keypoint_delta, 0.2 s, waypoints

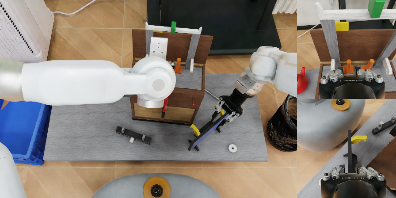R 244 925 337, -38 86 -33, -64 1 77, 27. L 35 722 467, 8 76 64, 99 0 -12, 27. Camera 1233, 0 90 43, 100 0 0

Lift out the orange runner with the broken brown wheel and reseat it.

R503494503502499497496499504 L499511508504501498495501499
